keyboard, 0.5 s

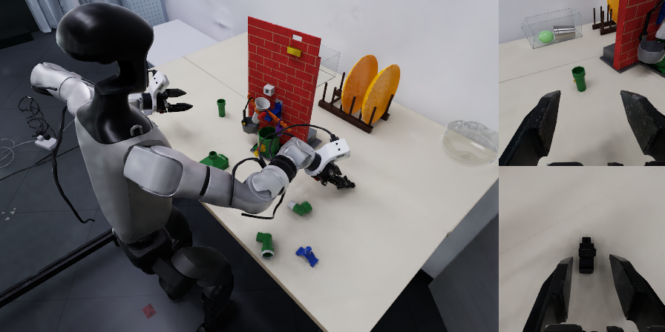R 244 640 579, 77 63 7, 9 0 -100, 35. L -193 564 832, 85 25 45, 43 14 -89, 59. Camera 683, 0 72 70, 100 0 0

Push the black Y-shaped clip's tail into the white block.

R> d8 f10 w1
